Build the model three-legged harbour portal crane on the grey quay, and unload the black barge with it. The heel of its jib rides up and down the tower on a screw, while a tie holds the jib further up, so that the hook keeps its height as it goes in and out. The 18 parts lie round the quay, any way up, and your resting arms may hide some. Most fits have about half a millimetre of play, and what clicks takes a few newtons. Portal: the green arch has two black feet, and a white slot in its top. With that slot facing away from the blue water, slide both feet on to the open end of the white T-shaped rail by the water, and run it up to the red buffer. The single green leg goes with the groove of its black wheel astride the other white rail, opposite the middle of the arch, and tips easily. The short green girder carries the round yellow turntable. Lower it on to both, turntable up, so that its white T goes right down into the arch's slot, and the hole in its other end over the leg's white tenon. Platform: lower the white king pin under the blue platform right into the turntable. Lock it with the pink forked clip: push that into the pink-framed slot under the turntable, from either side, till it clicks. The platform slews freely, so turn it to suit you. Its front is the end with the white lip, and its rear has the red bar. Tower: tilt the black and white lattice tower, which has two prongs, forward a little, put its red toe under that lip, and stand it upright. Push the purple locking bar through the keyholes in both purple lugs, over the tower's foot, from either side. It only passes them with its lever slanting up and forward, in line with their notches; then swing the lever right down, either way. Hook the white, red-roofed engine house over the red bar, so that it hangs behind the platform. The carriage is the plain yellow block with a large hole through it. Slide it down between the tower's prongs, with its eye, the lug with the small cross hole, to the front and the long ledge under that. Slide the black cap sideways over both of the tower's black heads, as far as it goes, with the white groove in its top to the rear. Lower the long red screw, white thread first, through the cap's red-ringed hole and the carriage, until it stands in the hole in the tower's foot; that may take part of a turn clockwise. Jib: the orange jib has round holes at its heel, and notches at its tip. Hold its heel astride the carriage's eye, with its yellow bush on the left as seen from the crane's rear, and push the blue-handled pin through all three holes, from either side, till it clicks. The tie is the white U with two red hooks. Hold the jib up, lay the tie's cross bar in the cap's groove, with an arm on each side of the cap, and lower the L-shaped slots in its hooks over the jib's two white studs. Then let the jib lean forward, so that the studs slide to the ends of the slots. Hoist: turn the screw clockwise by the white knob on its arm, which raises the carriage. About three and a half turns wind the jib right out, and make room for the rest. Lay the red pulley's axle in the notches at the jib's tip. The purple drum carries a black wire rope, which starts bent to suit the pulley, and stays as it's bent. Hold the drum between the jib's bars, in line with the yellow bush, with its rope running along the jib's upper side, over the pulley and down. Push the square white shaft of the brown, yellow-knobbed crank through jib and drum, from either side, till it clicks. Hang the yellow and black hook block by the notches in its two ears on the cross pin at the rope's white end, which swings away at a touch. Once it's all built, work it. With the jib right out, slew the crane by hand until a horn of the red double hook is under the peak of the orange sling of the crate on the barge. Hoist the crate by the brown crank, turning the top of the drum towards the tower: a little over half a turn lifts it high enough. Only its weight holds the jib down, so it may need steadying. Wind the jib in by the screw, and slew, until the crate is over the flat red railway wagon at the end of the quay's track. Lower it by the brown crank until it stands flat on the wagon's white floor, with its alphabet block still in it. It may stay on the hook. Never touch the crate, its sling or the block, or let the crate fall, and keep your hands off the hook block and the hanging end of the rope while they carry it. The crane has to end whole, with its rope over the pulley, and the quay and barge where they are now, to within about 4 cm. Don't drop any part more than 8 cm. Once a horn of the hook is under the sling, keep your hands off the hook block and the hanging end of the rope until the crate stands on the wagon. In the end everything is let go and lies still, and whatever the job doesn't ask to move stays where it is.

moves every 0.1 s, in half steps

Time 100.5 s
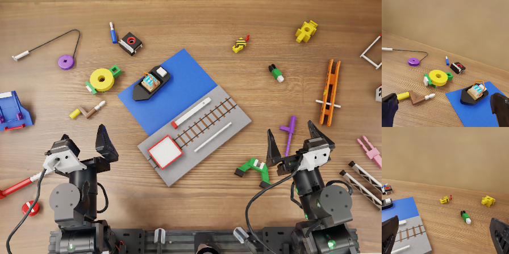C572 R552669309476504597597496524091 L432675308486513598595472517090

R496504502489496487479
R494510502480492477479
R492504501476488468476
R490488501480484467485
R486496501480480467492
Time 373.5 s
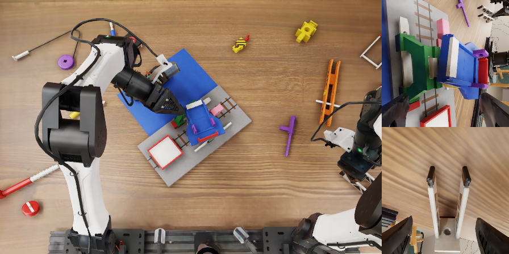C572 R606705291527590466575502566063 L487697330578555470534422447068

R515530493
R513532489
R507524492496494502500
R503522492494494502500
R501520492494494504500
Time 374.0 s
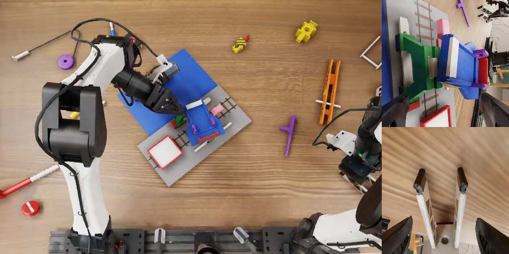C572 R609709290528590468576499565063 L487697330578555470534422447068

R503522492494496504500
R503524492494496504500
R503526492492496503500
R501526490492496503500
R503524490494496504500
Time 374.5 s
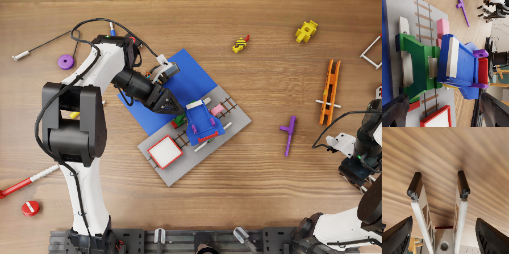C572 R610712289529590468576499565063 L487697330578555470534422447068

R503524490494496504500
R501520492494496506500
R498516494494496506500
R498514496494496506500
R496512498494496504500
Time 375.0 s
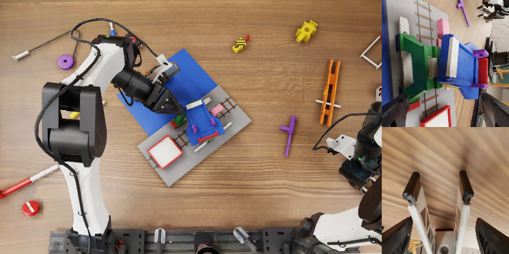C572 R610713289529590468576499565063 L487697330578555470534422447068

R496512498494496504500
R496512498494496504500
R498510500496496504500
R498504502
R500502502
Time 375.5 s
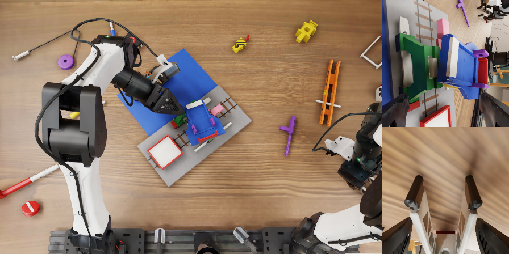C572 R610715288528590466575502566063 L487697330578555470534422447068

hold
hold
R500500502500500500460
R500500502500500500460
R500500502500500500460
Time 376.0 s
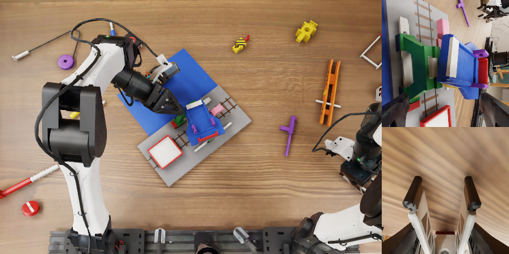C572 R610715288528590466575502566044 L487697330578555470534422447068

R500498502502500500460
R500498502502500500460
R498482500
R498464500500500500490
R500448504
R505434510506500496490
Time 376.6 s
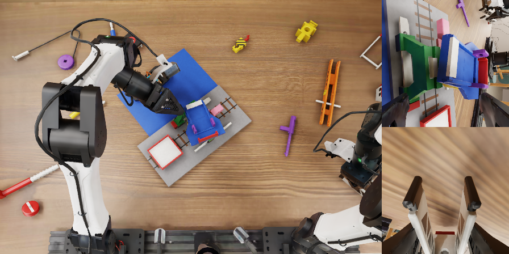C572 R609712286525589462575507566044 L487697330578555470534422447068

R511446517510502495490
R511464515508500495490
R507478511506500496490
R506480506504500496490
R505480508506500496490
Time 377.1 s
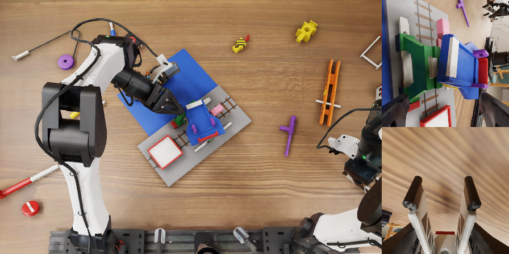C572 R609708287526590464575505566044 L487697330578555470534422447068

R505480508506500496490
R505484508506500496490
R504488504
R502494500
R500498500
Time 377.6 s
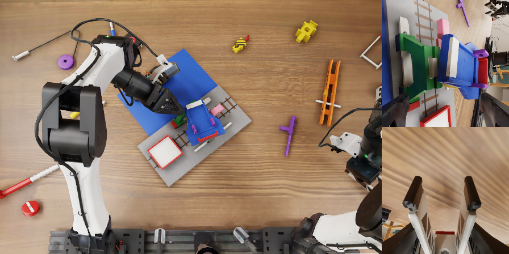C572 R610706288527590466575502566044 L487697330578555470534422447068

hold
hold
L491484487495490490500
L484470475487480481500
L477456462482472473500
L479436462484468469500
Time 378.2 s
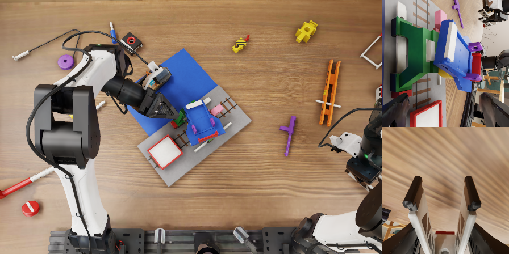C572 R610706288527590467575502566044 L483696325585546473533415459068

L484426465488466465500
L486428465488466465500
R496498530511498493490 L494446477492476473500
R492494562523498486490 L499462490497486484500
R489494565525498484490 L504474496501494490500
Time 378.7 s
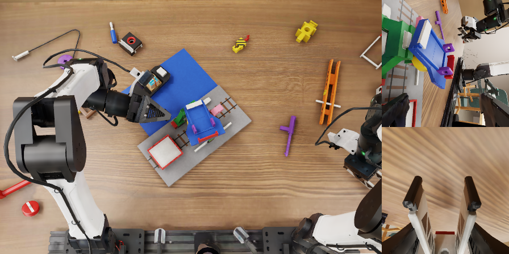C572 R609706293531591472573496568044 L480688321594532485526408470068

R485490573531500484490 L504480494502496494500
R481488575533502484490 L503482492502496496500
R484490563529502486490 L503484492
R478488563531504488490 L502486494
R473486568533504490490 L500492498
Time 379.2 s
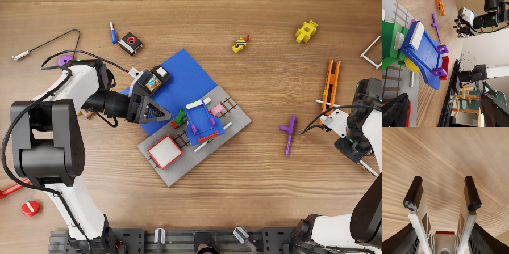C572 R605703307539591492570476567044 L481685321595530487525408470068

R474486560529502492490
R468484562530502494490
R463478570536502495490
R465478564534502494490
R460476559534504498490
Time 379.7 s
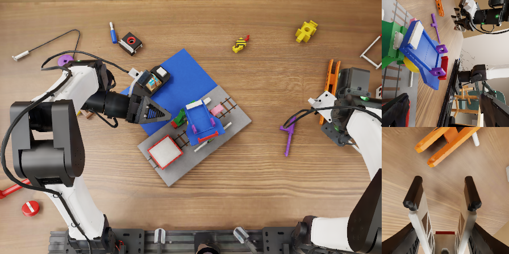C572 R598700319543590512568460561044 L481685320595530487525408470068

R456476561534504500490
R458476557534502500490
R454472557536502503490
R448468556538502505490
R448472550532502506490
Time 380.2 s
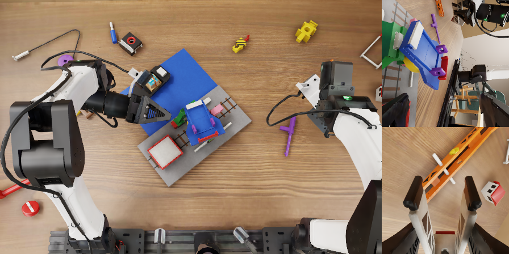C572 R588694331541585532567448552044 L481685320595530487525408470068

R445472546531502508490
R440468550535502511490
R442464548535502511490
R439462542533502512490
R435462542533500514490
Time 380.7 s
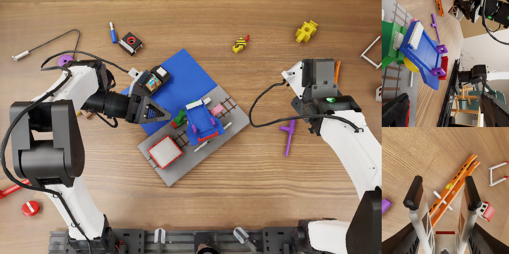C572 R577689339535580549569442543044 L481685320595530487525408470068

R437460540533500514490
R435456536533500516490
R431454533535500518490
R436454532533500518490
R434454525531498520490
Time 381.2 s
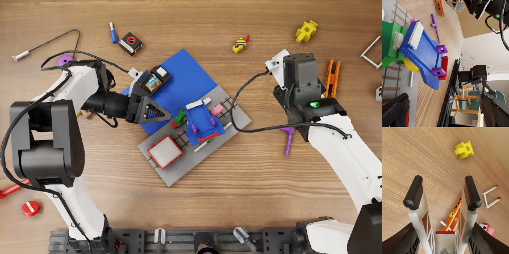C572 R563681345526571565574442534044 L481685320595530487525408470068

R430454523531498522490
R432456521529498522490
R431454515528498524490
R429452513528498526490
R431452511526496526490
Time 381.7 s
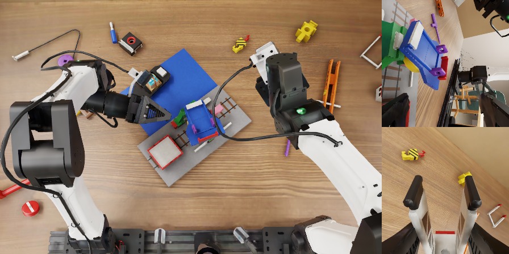C572 R549673349514561578580447528044 L481685320595530487525408470068

R431452505524496526490
R430448503524496528490
R432448503524496528490
R432444499524496530490
R430442497524494532490
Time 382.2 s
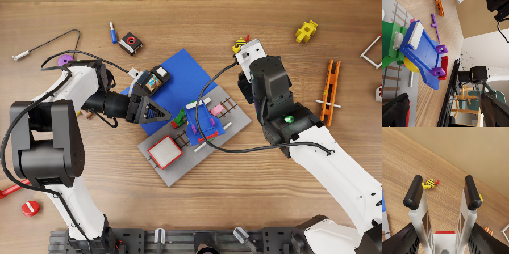C572 R535665349500552586586456526044 L481685320595530487525408470068

R434444495522494532490
R435442489522494534490
R431442485520492535490
R433446483518492533490
R432458473514490535490
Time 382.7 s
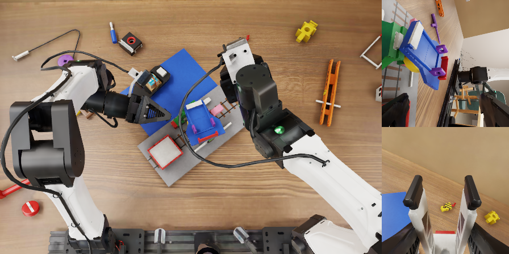C572 R522656346486540591591469528044 L481685320595530487525408470068

R428466463509488537490
R433474459506488534490
R439502450496488530490
R444530444488486525490
R446542442486486523490
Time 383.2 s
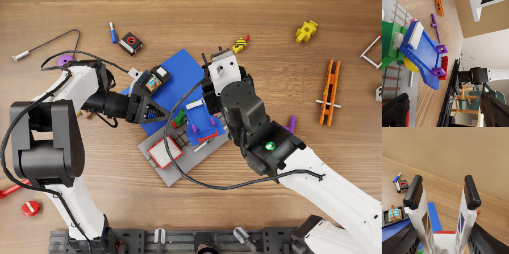C572 R509654337472536589592484536044 L481685320595530487525408470068

R461534455489490519490
R469530460489492515490
R477528462489492513490
R477530462489492511490
R480530467489492509490
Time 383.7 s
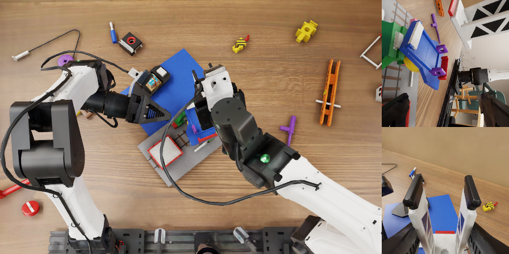C572 R505659331466539585591492540044 L481685320595530487525408470068

R482528471489492509490
R484524475491494507490
R484522475491494507490
R484522475491494507490
R488524477492494505490
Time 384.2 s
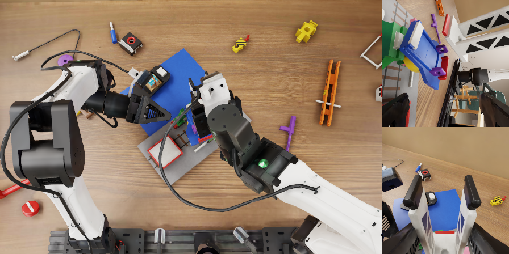C572 R503661327463542583590496543044 L481685320595530487525408470068

R488524477494494506490
R489520481496494506490
R489516485496496506490
R491510489498496506490
R491508489498496506490
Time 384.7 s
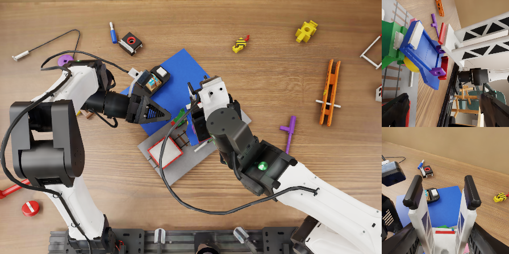C572 R502663326462543582590497543044 L481685320595530487525408470068

R491508491498496504490
R491508491498496504490
R492506493
R494504496
hold
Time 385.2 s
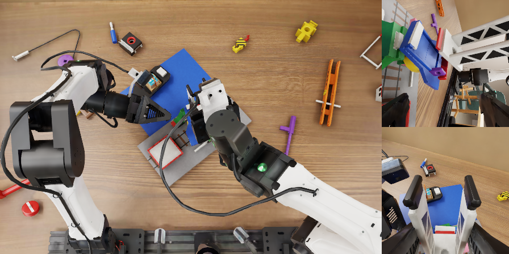C572 R501664325460544581589499545044 L481685320595530487525408470068

hold
hold
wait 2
R502506500502504500490
R504510502502508502490
R506516502500510500490
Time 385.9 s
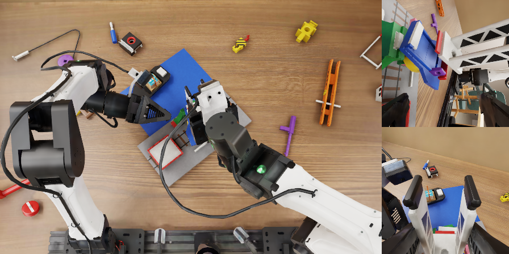C572 R500664324459542581589501545044 L481685320595530487525408470068

R510520507500514500490
R509518509500512498490
R509518509500510496490
R510518507498508494490
R508518507498506494490
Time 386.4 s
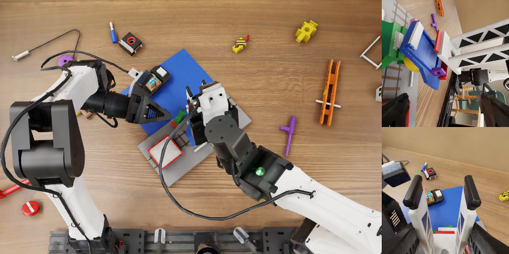C572 R501664324461541582591502542044 L481685320595530487525408470068

R508516507498506494490
R508516507498506494490
R506514506498506496490
R504510504
R504504502
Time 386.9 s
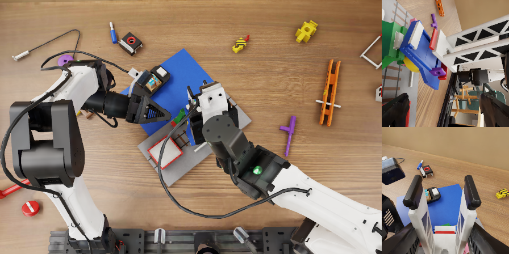C572 R502666325464542583592500540044 L481685320595530487525408470068

R502502500
hold
hold
R500500500498498500490
R500500502
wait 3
R496498500
R496498500
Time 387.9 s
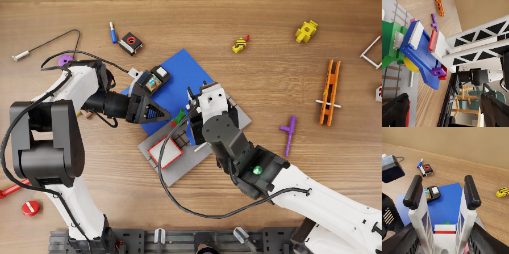C572 R502667325463543583592500540044 L481685320595530487525408470068

R498496502
R498496502
R500496502
R500496502
R500496502
R500496502
R500496502
R500496502
R502494506500502498490
R501490508
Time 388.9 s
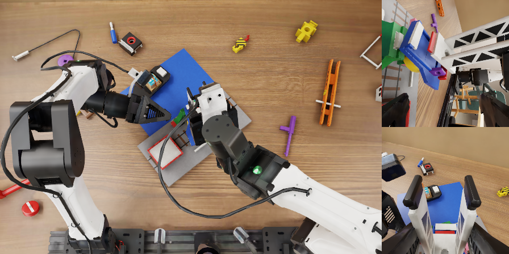C572 R501667324463544582591500541044 L481685320595530487525408470068

R501490508
R502490506
R502494504
R502494504
R502494504
R502494504
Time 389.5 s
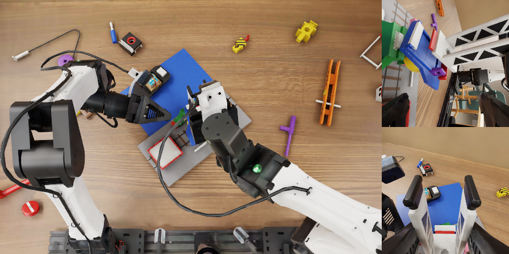C572 R501666325464544582591500540044 L481685320595530487525408470068

R502496502
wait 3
R498506498
R496514496
R498522496
R498526494
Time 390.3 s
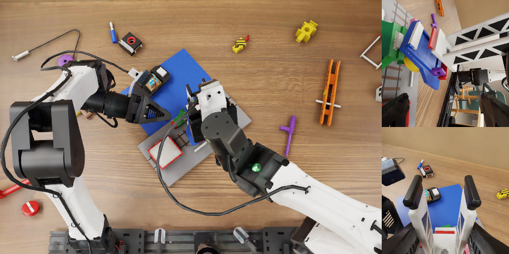C572 R501666326463542583592501540044 L481685320595530487525408470068

R503530492
R505536488
R505538488498500496490
R505538488
R507538488500502496490
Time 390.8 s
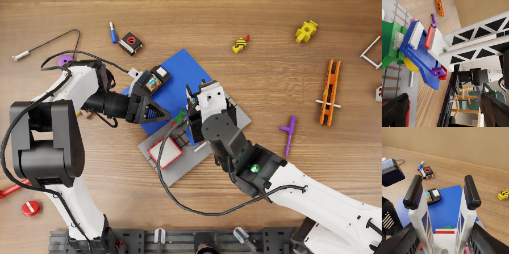C572 R501667326463541583592501540044 L481685320595530487525408470068

R507540486
R509540487
R505534486
R503530486
R503526486
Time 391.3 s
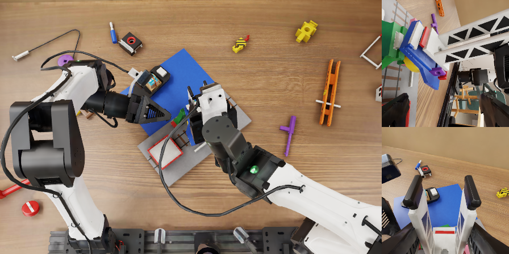C572 R502669326464541584592501539044 L481685320595530487525408470068

R503526486
R503526486
R503526486
R503522488
R503516492
R500506498
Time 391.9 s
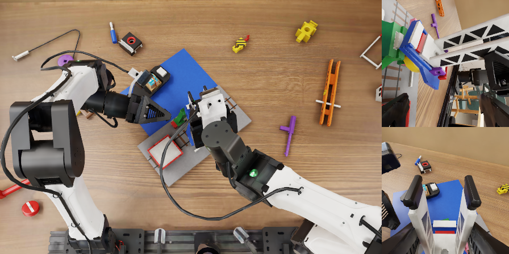C572 R502672324464542584592499539044 L481685320595530487525408470068

hold
hold
R500502504502500502490
R501502508506500504490
R499504510508498505490
R499504510508498505490
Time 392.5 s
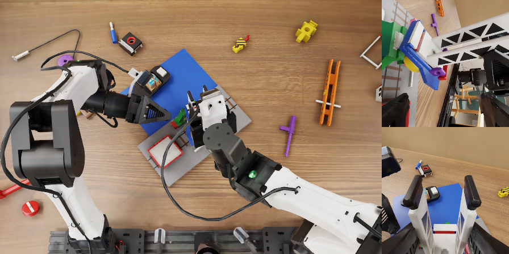C572 R501673325464537585592500539044 L481685320595530487525408470068

R498504506
R500502504
hold
hold
hold
hold
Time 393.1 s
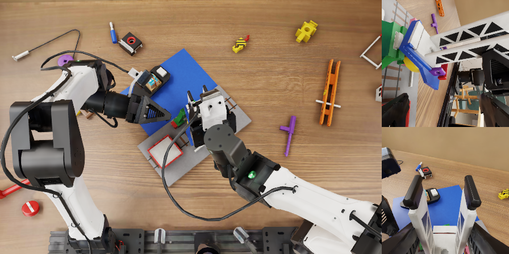C572 R501673326463536586592500540044 L481685320595530487525408470068

hold
hold
hold
hold
hold
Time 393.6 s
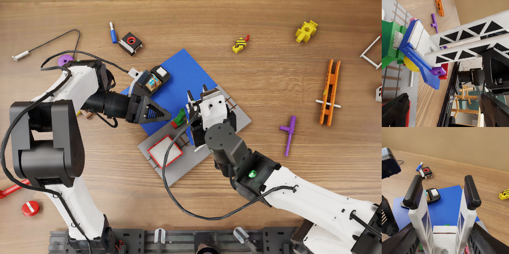C572 R501673326462536585592500540044 L481685320595530487525408470068

R500502496502500500490
R501502492506500502490
R501504490510500503490
R501506488510500503490
R499508488510500503490
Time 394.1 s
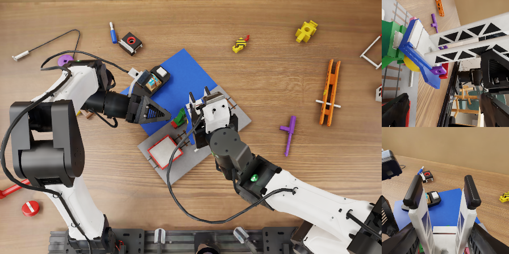C572 R502673325461530587591502541044 L481685320595530487525408470068

R501508488510502501490
R499506490506502498490
R498506494
R498504496
R498506494
R498504496
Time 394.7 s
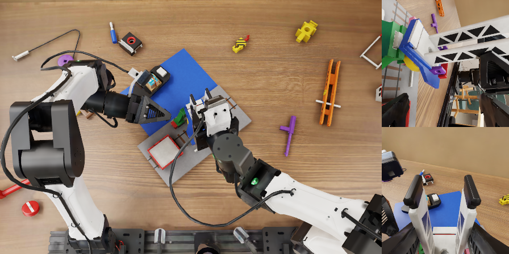C572 R502673324460527588591501541044 L481685320595530487525408470068

R498504496
R498504496
R498504496
R498504498
R498504498
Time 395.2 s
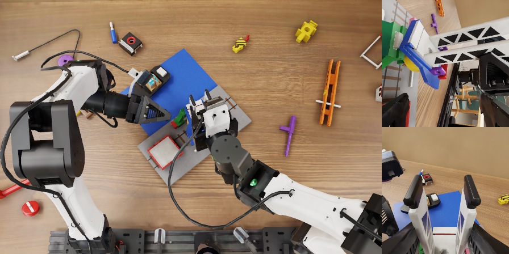C572 R502674324461526588592500540044 L481685320595530487525408470068

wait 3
R500502500
R500500500
R500500500500500500514
R500500500500500500510
R500500500500500500508
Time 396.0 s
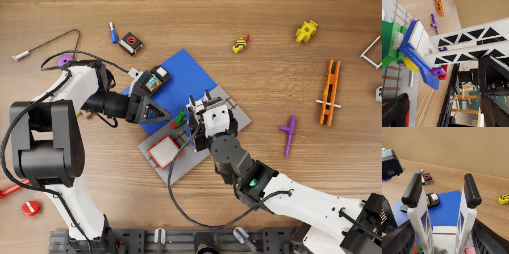C572 R502674324462527588592500540054 L481685320595530487525408470068

hold
R500496500
R500496500
R500496500
R500496500
R500496500
R500496500
R500496500
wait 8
R507494484
R512490471
R531494456496504500500
R548504451490508497500
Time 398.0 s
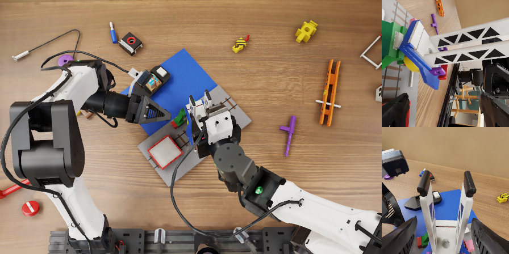C572 R504672318461528588591499541054 L481685320595530487525408470068

R564522474482516499500
R572534501474524502500
R559540514476522504500
R565538517474526506504
R569542511471526508500
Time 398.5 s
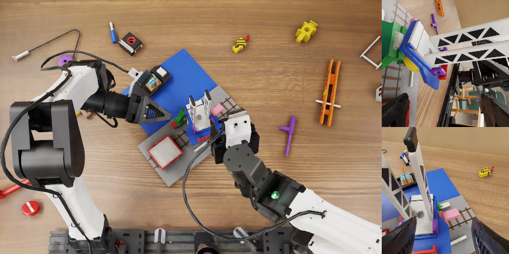C572 R518679316474543586596501528056 L481685320595530487525408470068

R554530508477520508500
R552526504477522512500
R560536496471524510500
R550524500477522510500
R548518495477524514505
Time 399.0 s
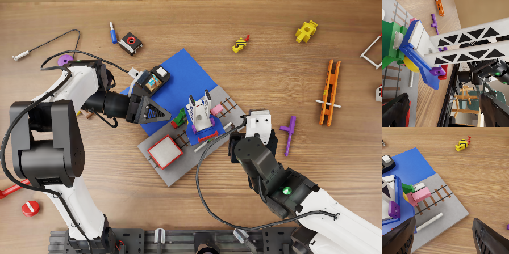C572 R531687315487558581599506512058 L481685320595530487525408470068

R557524490473526512505
R542512495481522513500
R541506493483524517500
R551512484477530514500
R539506489483524513500
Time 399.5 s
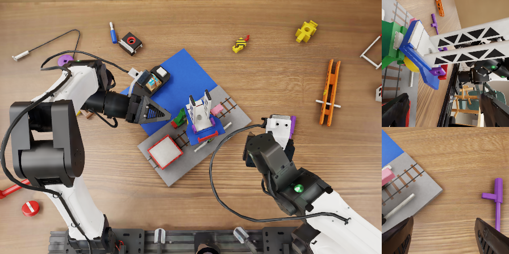C572 R543693310499571570599508494061 L481685320595530487525408470068

R533502490487524515500
R535502486485524513500
R539506483483526511500
R521496493491520511500
R514494495493516512500
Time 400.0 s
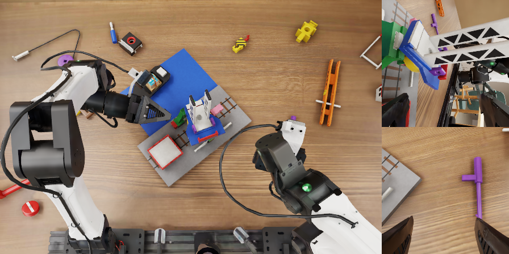C572 R550696306506578562597510479061 L481685320595530487525408470068

R517494493493516510500
R519496491491516507500
R514494495493514508500
R512492497495512508500
R510492497495512508500
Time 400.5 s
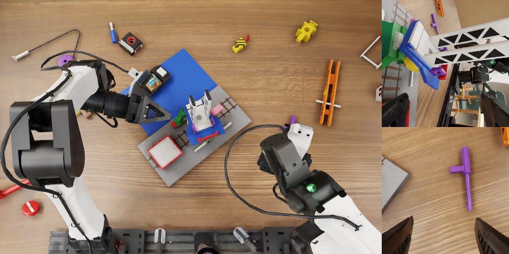C572 R554697303509581557595510471061 L481685320595530487525408470068

R510494497495512508500
R510494497496512506500
R508492501498510506500
R504490504498506506500
R502490506500506504500
